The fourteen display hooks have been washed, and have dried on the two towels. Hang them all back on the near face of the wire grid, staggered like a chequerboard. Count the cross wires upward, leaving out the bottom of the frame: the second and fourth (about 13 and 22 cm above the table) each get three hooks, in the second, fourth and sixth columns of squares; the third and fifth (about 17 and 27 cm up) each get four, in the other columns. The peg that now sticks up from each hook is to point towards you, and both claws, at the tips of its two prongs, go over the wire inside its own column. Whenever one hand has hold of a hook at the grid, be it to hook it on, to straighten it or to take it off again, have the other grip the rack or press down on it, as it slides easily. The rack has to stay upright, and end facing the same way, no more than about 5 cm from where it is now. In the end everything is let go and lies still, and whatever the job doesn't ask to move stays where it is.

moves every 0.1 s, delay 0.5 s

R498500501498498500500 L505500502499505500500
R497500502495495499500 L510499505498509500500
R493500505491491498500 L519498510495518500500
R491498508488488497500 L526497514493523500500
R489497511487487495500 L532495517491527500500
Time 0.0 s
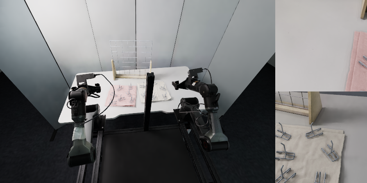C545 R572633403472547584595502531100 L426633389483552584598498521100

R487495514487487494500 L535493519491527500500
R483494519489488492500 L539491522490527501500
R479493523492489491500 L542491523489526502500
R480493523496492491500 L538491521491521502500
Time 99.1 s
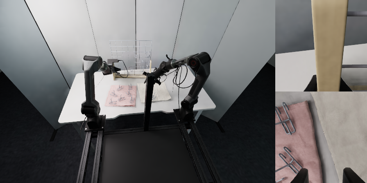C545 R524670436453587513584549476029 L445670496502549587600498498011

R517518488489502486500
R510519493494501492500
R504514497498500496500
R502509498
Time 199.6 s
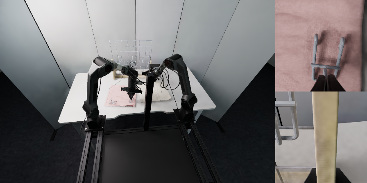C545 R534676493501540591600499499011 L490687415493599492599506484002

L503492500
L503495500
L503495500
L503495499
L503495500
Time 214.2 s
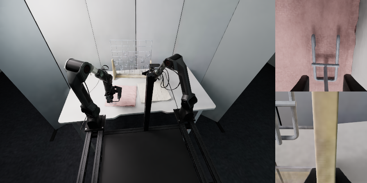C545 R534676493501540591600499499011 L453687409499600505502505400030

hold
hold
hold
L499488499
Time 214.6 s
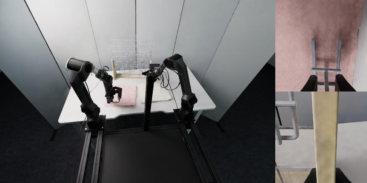C545 R534676493501540591600499499011 L453688409499600506502506400002

L499477499
L499479500
L500485501
L500492501
L501494502
L501494503
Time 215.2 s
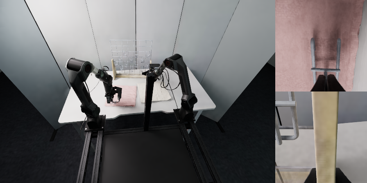C545 R534676493501540591600499499011 L452686409499600506502506400002

L501494503
L501495503
L501495502
L501495502
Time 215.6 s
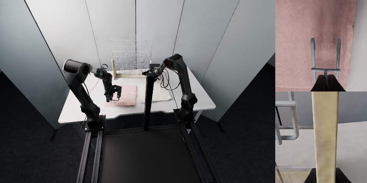C545 R534676493501540591600499499011 L452684409498600505502505400002

L501495502
L501495502
L501495502
L501495502
L501497502
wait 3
L500492501
L500484501501500499499
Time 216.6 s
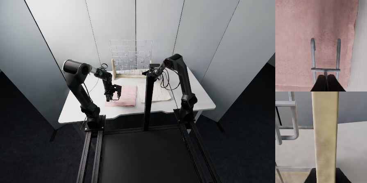C545 R534676493501540591600499499011 L452682409498600506502506400002

L501475507504495495499
L501469512507489491499
L501469522512481486499
L501470530516475482499
L502471538520472479499
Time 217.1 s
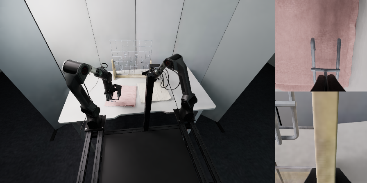C545 R534676493501540591600499499011 L452680410498600507501507400002

L503470545522471478499
L502469551523470477499
L501468552523470477499
L500464556524470477499
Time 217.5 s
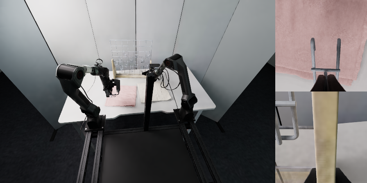C545 R534676493501540591600499499011 L452671415508598517518515403002

L498461559524470476499
L497458562523470476499
L496458564522471477499
L495459564521471478499
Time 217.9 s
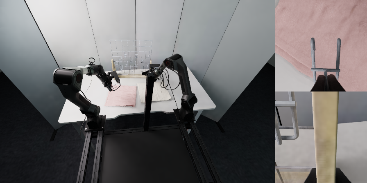C545 R534676493501540591600499499011 L453661429521588543551528419002

L494459563520471478499
L494459562519472479499
L494459562519472479499
L494464556517474481499
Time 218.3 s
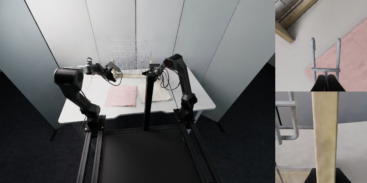C545 R534676493501540591600499499011 L453649448523568570579528446002

L493469551514476483499
L493478543510481487499
L494485538508485491499
L495492529505490495499
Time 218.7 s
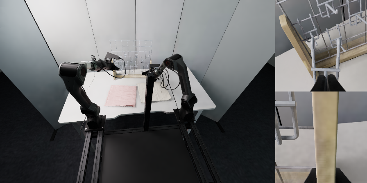C545 R534676493501540591600499499011 L453636468513547587596517477002

L496497523503494498499
L496500514501496499499
L495500508
L495501504
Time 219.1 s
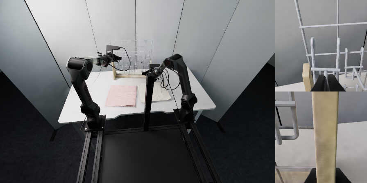C545 R534676493501540591600499499011 L452628483501535594600502499002

L495501502
L495501502
L495501502
L495501502
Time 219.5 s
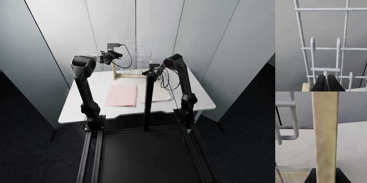C545 R534676493501540591600499499011 L452627488498533594600500502002

L495501502
L495501502
L495500502
L496500502
L498499501
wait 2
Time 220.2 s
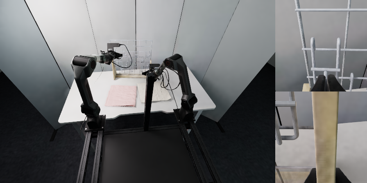C545 R534676493501540591600499499011 L452627488497533594600500503002

L500501505
L502503509500499499499
L502504510
L501504509
L500503507
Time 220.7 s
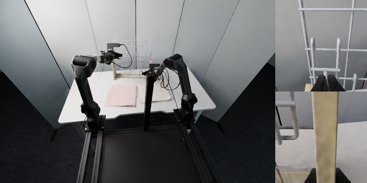C545 R534676493501540591600499499011 L452627489497533594600500504002

L500502505
L500502505
L500503506
L500506504499500500499
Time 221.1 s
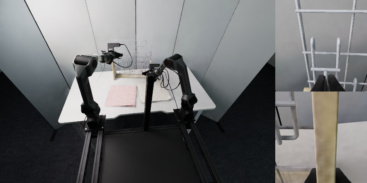C545 R534676493501540591600499499011 L452629491496533594600500504002

L500510501498500501499
L499512500497500501499
L499515499497500501499
L499517499496500502499
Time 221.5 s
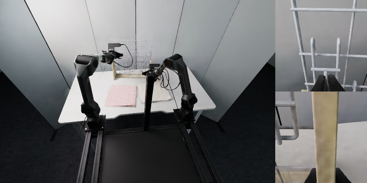C545 R534676493501540591600499499011 L453630493496533594600499505002

L499517498496500501499
L500511497497501501499
L500504497499501500499
L500503497
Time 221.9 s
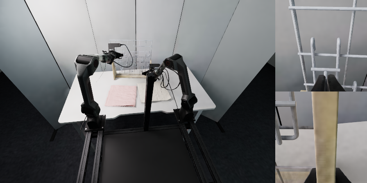C545 R534676493501540591600499499011 L453630493496534594600500505002

L500503497
L500503497
L500503497
L500503498
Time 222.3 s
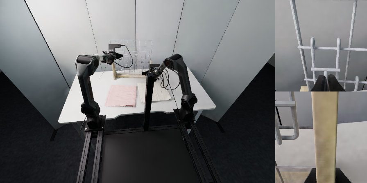C545 R534676493501540591600499499011 L452632493495535594600500505002

L500502498
L500502498
L500502498
L500502498
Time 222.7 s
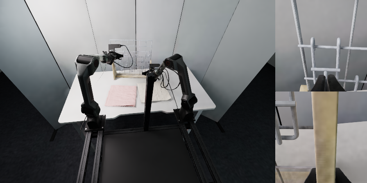C545 R534676493501540591600499499011 L452632493496535594600500505002

L500502498
L500502498
L500502498
L500502498
L500502498
L500501498
hold
L500501499499500500529
L500501499499500500529
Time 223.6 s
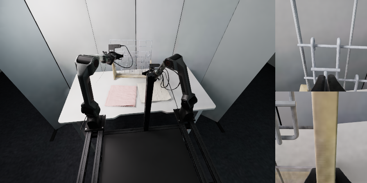C545 R534676493501540591600499499011 L452632493496535594600500505002

L500501499499500500520
hold
hold
hold
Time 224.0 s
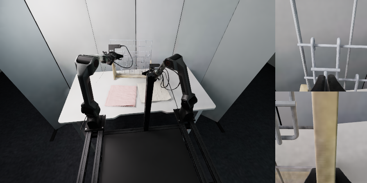C545 R534676493501540591600499499011 L452633493496535594600500504011

hold
R500500500500500500520 L501498492
R500500500500500500520 L500497485
R501500500500500499515 L500494472
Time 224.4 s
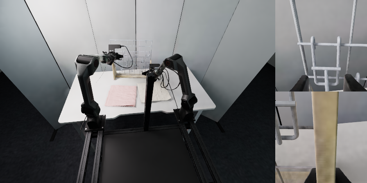C545 R534676493501540591600499499011 L452633493496535593600501504030

L500492463
R502499494 L498488453506504501530
R502498487 L495485447512507503530
R502496474 L495484451516512502517
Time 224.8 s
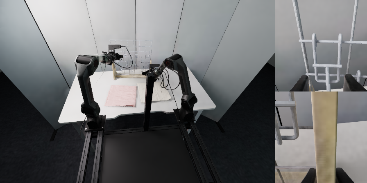C545 R533676493501540591600502498029 L452633491495536593600501505030

R504494465 L498483458517517501500
R505484457501500497530 L499483464514519498500
R504475452502498496530 L500483464511521496500
R503463455504495495517 L502484467506520496500
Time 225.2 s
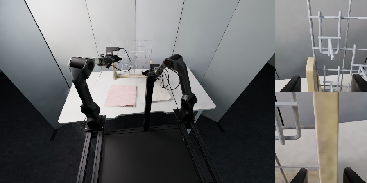C545 R533675491500541591600502499030 L450631475498534594600501501058

R503455460505492493500 L504486469503519497500
R503450464506490493500 L505489473499516499500
R502449465506489494500 L505492476497513500500
R501451465506489496500 L505495482496510501500
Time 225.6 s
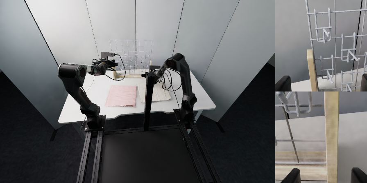C545 R532671477498541591600502501058 L447628462515521597599502484061

R499453464506488497500 L505496486497508501500
R499459466505488498500 L505496492499506501500
R499464469505489498500 L505494497501504500500
R499472475504491498500 L505493499501503499500
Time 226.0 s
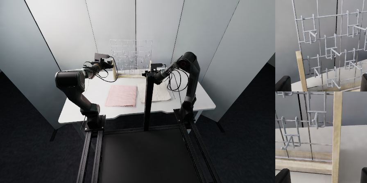C545 R531653464489534593599500512060 L446624453531520593595500469061

R500476479504492498500 L504493500
R500484484503494497500 L504493501
R500489488503495497500 L504492501502502500500
R500496493502497496500 L504492501503502500500
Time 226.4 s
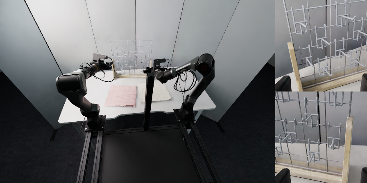C545 R529636453476527593597502525060 L446625449535525590593500464061

R501501497501498496500 L504493501502502500500
R502504499500499495500 L504493501
R502504500500499495500 L504493501
R502505500500499495500 L504493501
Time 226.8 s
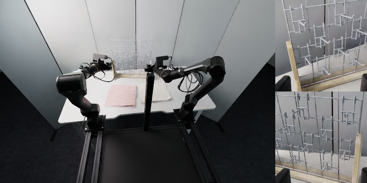C545 R529628447468522592595504532060 L446625449535525590593499464061

R501505501500500496500 L503493501
R501505501500500496500 L503493501
R501504501500500496500 L504493501
R501504501500500496500 L504493501
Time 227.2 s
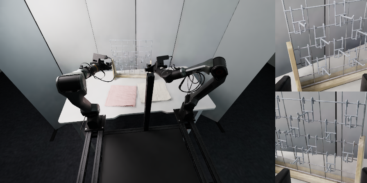C545 R528627446467521592594504533060 L446625449535525590593500464061

R501504501500500496500 L504493501
R501504501501500496500 L503493501
R501504501501500496500 L503493501
R501504501501500496500 L503493501
R501503501501500496500 L504493501
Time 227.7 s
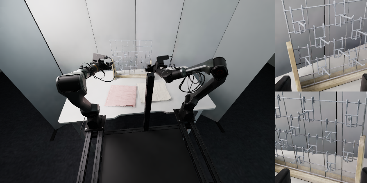C545 R528627446467522592594504533060 L447625449535525590593500464061

R501503501501500496500 L504493501
R501504501501500496500 L504493501
R501504501500500496500 L503493501
R501503501500500496500 L503493501
R501503501501500496500 L504494501
R501503501501500497500 L504495501
R501503501 L503495501
R501503501 L502496500
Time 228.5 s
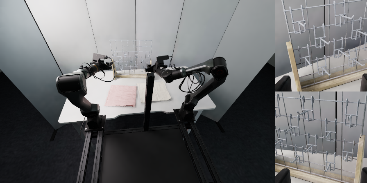C545 R529627446467522592594503533060 L447624449535525590593500464061

R500503501 L503496500
R501503501 L504496500
R501503501 L503496500
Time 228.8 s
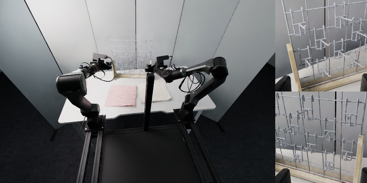C545 R529627446467522592594503533060 L447624449535524590593500464061

done
